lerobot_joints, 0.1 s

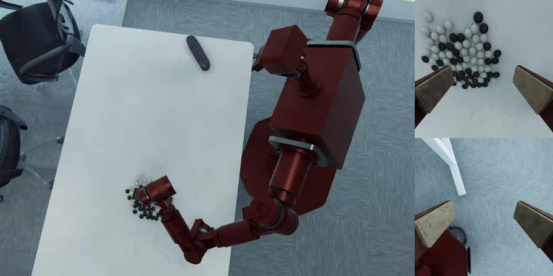R joints 118 -77 -86 -77 19 53 -8, 426 -398 -266, 32 3 -95, -2 -100 -3, 74. L joints 5 56 -56 -98 -57 120 43, 552 490 93, 1 1 -100, -99 -16 -1, 74. Base. Camera 357 438 1371, 8 -20 -98, -92 -39 0
{"right_j1.pos": 117.9, "right_j2.pos": -76.6, "right_j3.pos": -86.0, "right_j4.pos": -76.5, "right_j5.pos": 19.2, "right_j6.pos": 53.1, "right_j7.pos": -8.3, "right_grip.pos": 100, "left_j1.pos": 5.2, "left_j2.pos": 56.0, "left_j3.pos": -56.2, "left_j4.pos": -97.5, "left_j5.pos": -56.5, "left_j6.pos": 120.3, "left_j7.pos": 43.4, "left_grip.pos": 100, "forward.pos": 0.0, "left.pos": 0.0, "turn_left.pos": 0.0}

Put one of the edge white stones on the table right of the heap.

{"right_j1.pos": 117.9, "right_j2.pos": -76.6, "right_j3.pos": -86.0, "right_j4.pos": -76.5, "right_j5.pos": 19.2, "right_j6.pos": 53.1, "right_j7.pos": -8.3, "right_grip.pos": 100, "left_j1.pos": 5.2, "left_j2.pos": 56.0, "left_j3.pos": -56.2, "left_j4.pos": -97.6, "left_j5.pos": -56.5, "left_j6.pos": 120.3, "left_j7.pos": 43.4, "left_grip.pos": 100, "forward.pos": 9.8, "left.pos": -3.8, "turn_left.pos": -0.8}
